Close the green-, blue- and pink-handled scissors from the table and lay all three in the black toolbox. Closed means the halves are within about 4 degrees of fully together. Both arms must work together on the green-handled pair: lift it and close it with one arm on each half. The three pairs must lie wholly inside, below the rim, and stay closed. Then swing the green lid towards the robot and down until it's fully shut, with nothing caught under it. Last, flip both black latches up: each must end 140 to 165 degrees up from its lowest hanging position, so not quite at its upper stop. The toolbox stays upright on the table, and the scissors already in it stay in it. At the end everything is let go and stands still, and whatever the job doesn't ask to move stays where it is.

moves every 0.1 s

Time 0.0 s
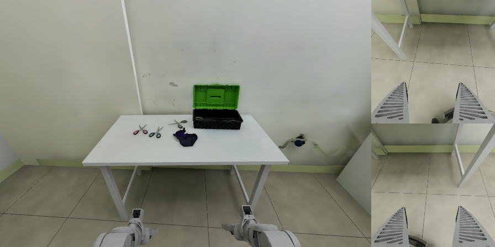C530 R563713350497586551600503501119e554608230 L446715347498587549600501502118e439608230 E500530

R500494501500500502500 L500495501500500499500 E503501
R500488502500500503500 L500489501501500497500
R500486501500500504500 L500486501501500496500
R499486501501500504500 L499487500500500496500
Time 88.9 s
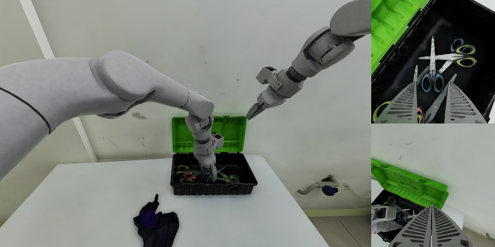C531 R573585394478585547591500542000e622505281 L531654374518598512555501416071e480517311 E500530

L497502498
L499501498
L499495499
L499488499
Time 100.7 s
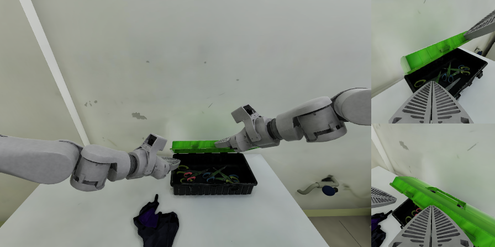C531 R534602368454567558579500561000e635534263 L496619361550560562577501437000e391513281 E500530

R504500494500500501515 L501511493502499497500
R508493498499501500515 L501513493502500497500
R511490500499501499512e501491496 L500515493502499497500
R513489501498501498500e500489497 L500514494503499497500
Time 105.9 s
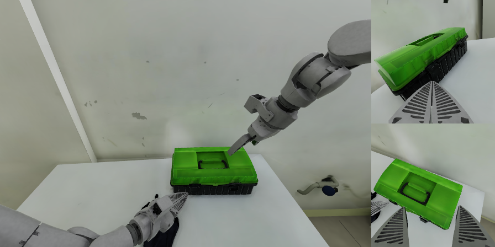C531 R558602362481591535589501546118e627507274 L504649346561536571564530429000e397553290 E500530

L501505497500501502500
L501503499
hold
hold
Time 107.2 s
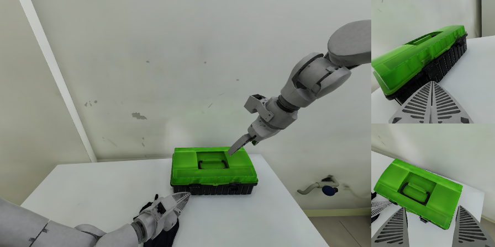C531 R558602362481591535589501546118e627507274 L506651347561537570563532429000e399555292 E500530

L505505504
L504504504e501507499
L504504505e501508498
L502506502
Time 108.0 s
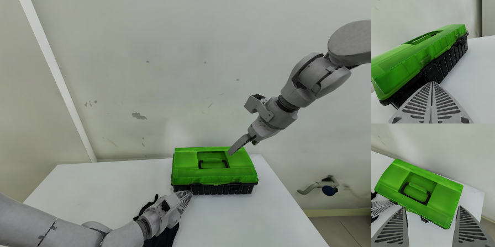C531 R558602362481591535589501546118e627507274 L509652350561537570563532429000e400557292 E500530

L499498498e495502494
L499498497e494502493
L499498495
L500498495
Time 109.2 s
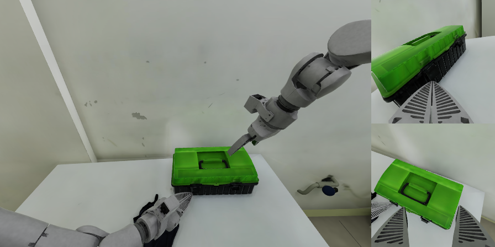C531 R558602362481591535589501546118e627507274 L508651347561537570563532429000e397558288 E500530

L501498496
L501498497
L501498498
L501499499
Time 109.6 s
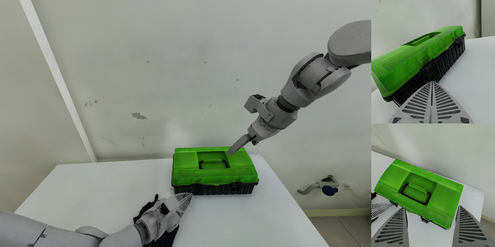C531 R558602362481591535589501546118e627507274 L508651346561537570563532429000e397558288 E500530

L501500499
L501502499
L501503500
L500502500e499505496
Le498504495
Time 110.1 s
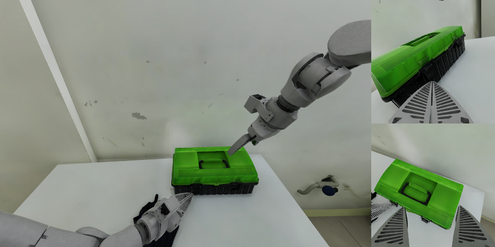C531 R558602362481591535589501546118e627507274 L509651346561537570563532429000e397559287 E500530

L499502499
hold
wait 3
L503504504500499500500
L507507508500498500500
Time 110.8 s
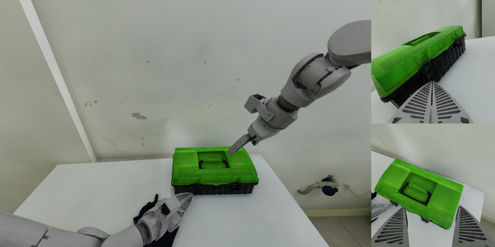C531 R558602362481592535589501546118e627507274 L510652347560537571563532429000e397560287 E500530

L507507506
L504504505
L500502508
L500500505
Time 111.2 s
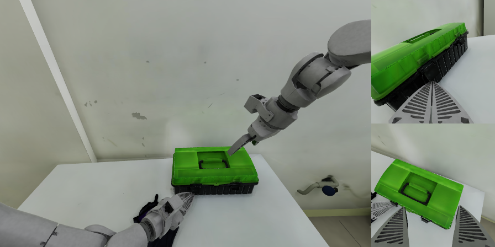C531 R558602362481592535589501546118e627507274 L511654350560537571564532430000e399561289 E500530

L500497502
L500497501
L500497501
L500498501
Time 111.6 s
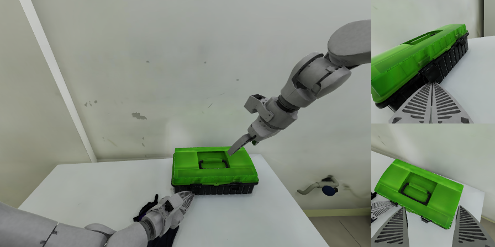C531 R558602362481592535589501546118e627507274 L511653350560537571564532430000e399561289 E500530

L500498500e496502494
L500498498e496502493
L499498495
L500497495
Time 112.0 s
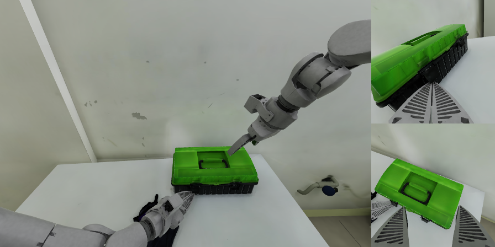C531 R558602362481592535589501546118e627507274 L511652349560537571564532430000e398561288 E500530

L500497495
L500496494
L500494492
L500492492
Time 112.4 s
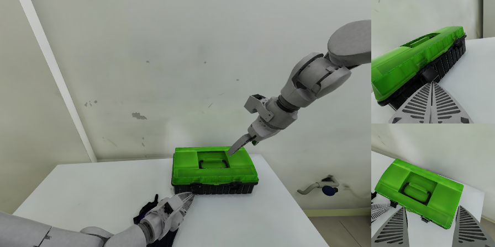C531 R558602362481592535589501546118e627507274 L511650347560537571564531430000e397560287 E500530

L500491494
L500492497499499498500
L500493498497497496500
L500494498496497495500
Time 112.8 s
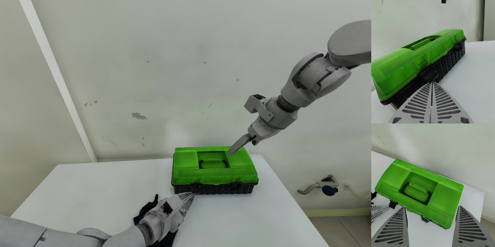C531 R558602362481592535589501546118e627507274 L511648345559538571566528430000e396559285 E500530

L501493498496497494500
L501493499496497494500
L501493499496497495500
L501494499496498495500
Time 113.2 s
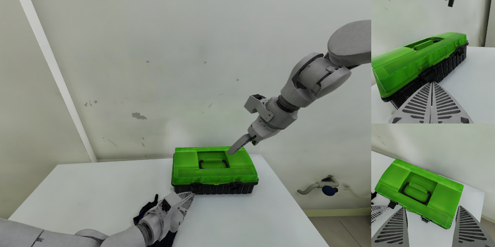C531 R558602362481592535589501546118e627507274 L511646344559538571570519431000e395559284 E500530

L502493499497498495500
L502491500495496493500
L502490501493495490500
L502489501493495490500
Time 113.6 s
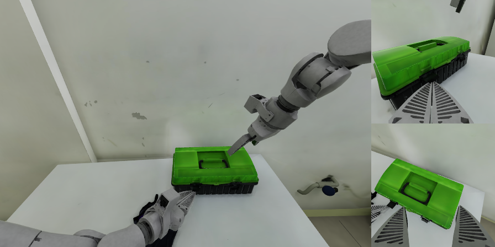C531 R558602362481592535589501546118e627507274 L511644344559538571575506434000e394559283 E500530

L502490501493495490500
L502490502494496491500
L502490503495497493500
L501491505498498496500
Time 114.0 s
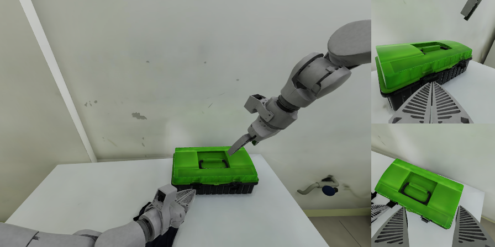C531 R558602362481592535589501546118e627507274 L512641345559538571578493438000e393558282 E500530

L501491506
L500494505
L500496503
L500498502
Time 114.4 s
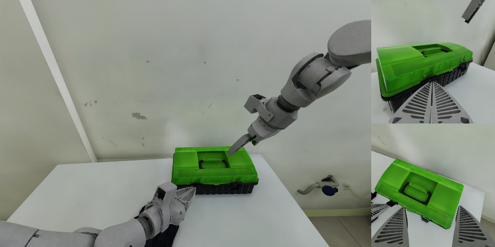C531 R558602362481592535589501546118e627507274 L512640346559537571578492438000e393558282 E500530

L500498502
L500498502
L500498501
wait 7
L500501499
L500502498
L499503492
L498505487
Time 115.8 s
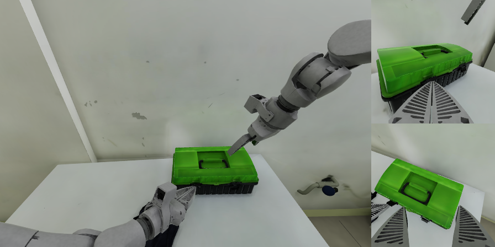C531 R558602362481592535589501546118e627507274 L512639345559536572579493439000e393558282 E500530

L498505489
L505504495
L512504497
L516505497
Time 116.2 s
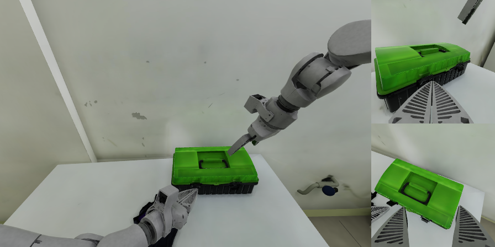C531 R558602362481592535589501546118e627507274 L514640343559536572579492439000e394560283 E500530

L515506497
L515506497
L516506497
L516506497
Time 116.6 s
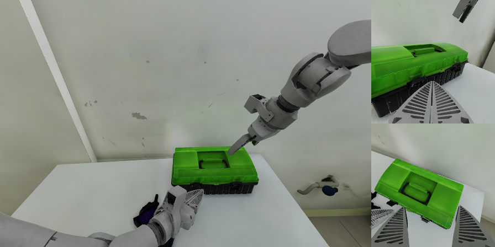C531 R558602362481592535589501546118e627507274 L520640343559536572579492439000e399564287 E500530

L515506497
L515506498
L515506498
L515505497
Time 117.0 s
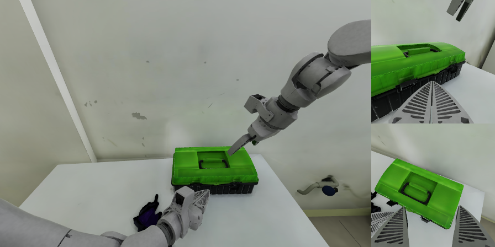C531 R558602362481592535589501546118e627507274 L526641343559536572579492439000e403567291 E500530

L515506497
L516506497e508513500
L516506497e507514498
L514510493
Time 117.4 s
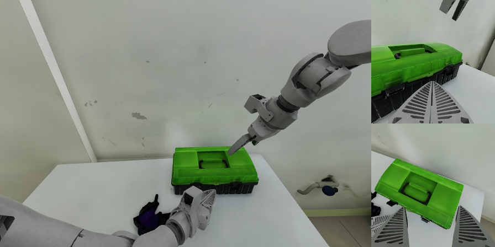C531 R558602362481592535589501546118e627507274 L532642343559536572579492439000e407571292 E500530

L514508495
L515506498
L515506498
L514506498e507513497
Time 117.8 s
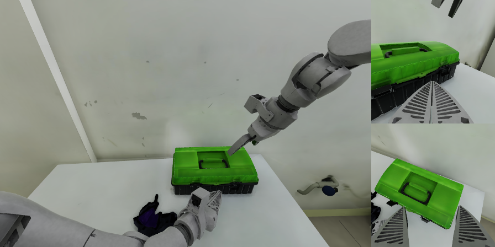C531 R558602362481592535589501546118e627507274 L538642343559536572579492439000e412574293 E500530

L512506498e505513494
L511510494
L511507495500501502500
L510504498
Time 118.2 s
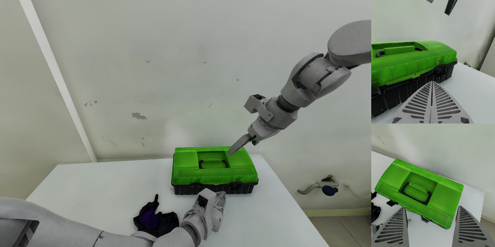C531 R558602362481592535589501546118e627507274 L542644343559536572579493439000e414578293 E500530

L509504499e503510494
L507504499e500511491
L505509493
L505507496502503504500
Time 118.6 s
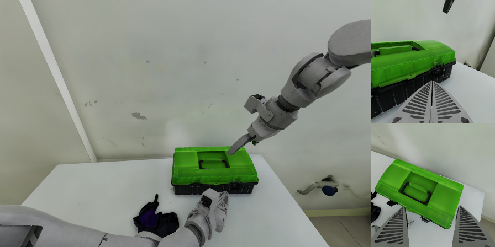C531 R558602362481592535589501546118e627507274 L544645343559537572579494439000e415581291 E500530

L505505500505504507500
L505504500505504507500e502504498
L505504499505504506500e501506495
L503507496503503505500
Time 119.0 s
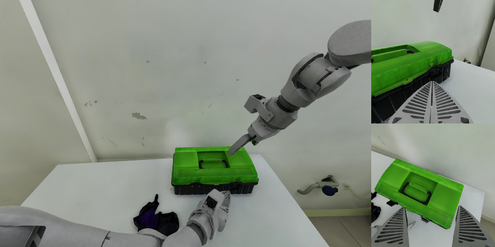C531 R558602362481592535589501546118e627507274 L546645343559536572576505435000e416582291 E500530

L502507498503503506500
L503504501504503506500
L502504501504503506500e500505495
L501505500504503505500e498507492
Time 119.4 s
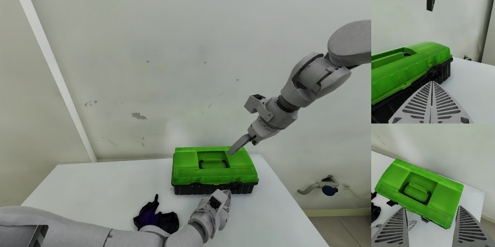C531 R558602362481592535589501546118e627507274 L547645345560536572573514433000e417582291 E500530

L501509496502503505500
L501507498502502505500
L501503500502502503500
L501503500503502503500e499506493
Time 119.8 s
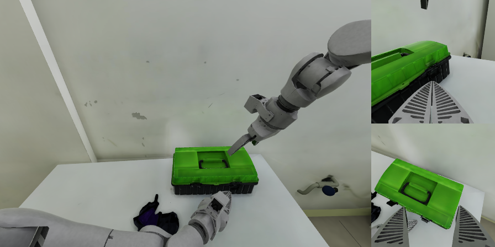C531 R558602362481592535589501546118e627507274 L548646344560537571571518432000e417583291 E500530

L501505500503502505500e499507492
L500510497502502506500
L502506497503503505500
L502504499503503505500
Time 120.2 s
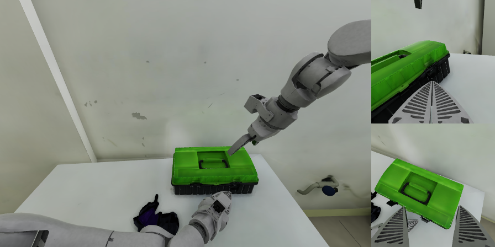C531 R558602362481592535589501546118e627507274 L548647345559537572567527431000e417585289 E500530

L501505500503503505500
L502505500503503504500e500505494
L501505499502502503500e499506493
L499507496
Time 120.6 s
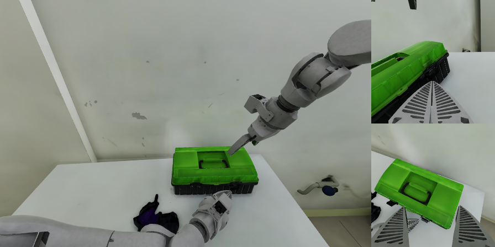C531 R558602362481592535589501546118e627507274 L549647346560536571564532430000e417585288 E500530

L499505497
L500504498
L500503498
L500503498
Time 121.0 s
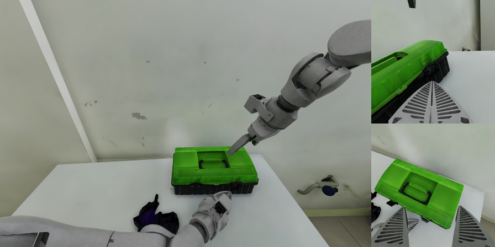C531 R558602362481592535589501546118e627507274 L548648346560537571564532430000e417585288 E500530

L500502498
L500502498
L500501499
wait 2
L504503504
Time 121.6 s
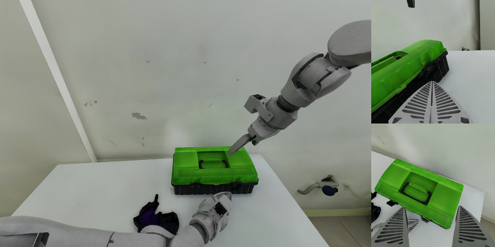C531 R558602362481592535589501546118e627507274 L549649345560537571564532430000e418586288 E500530

L507505509
L509505511
L509502511
L508500510
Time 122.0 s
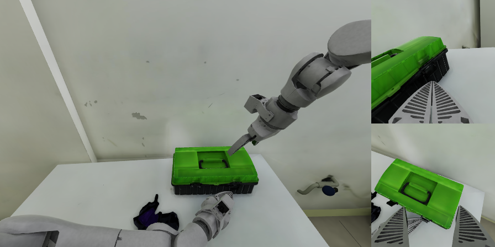C531 R558602362481592535589501546118e627507274 L551652348560538571563533430000e421587289 E500530

L507500509e504506497
L504498507e501506495
L501500500
L500496500
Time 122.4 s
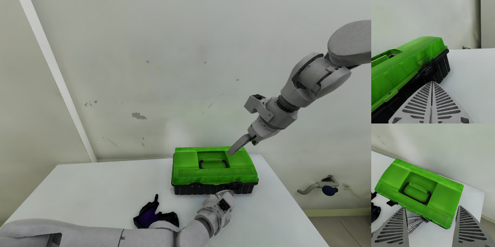C531 R558602362481592535589501546118e627507274 L553652350560537571563532430000e422588288 E500530

L501493501
L500494502
L499495502
L499496501
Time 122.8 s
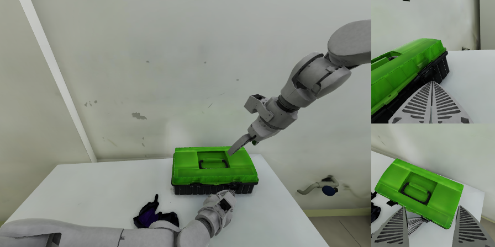C531 R558602362481592535589501546118e627507274 L553651349560537571563532429000e421588288 E500530

L499496501e497503495
L499496500e497504494
L499498497
L500497499
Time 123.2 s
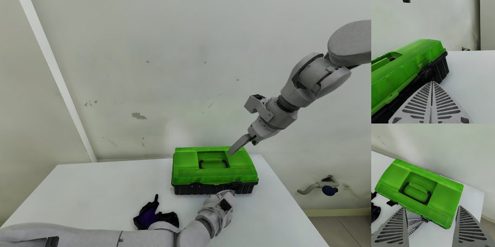C531 R558602362481592535589501546118e627507274 L553650348560537571563532430000e421589287 E500530

L499496501
L499495501
L499495501
L499495501
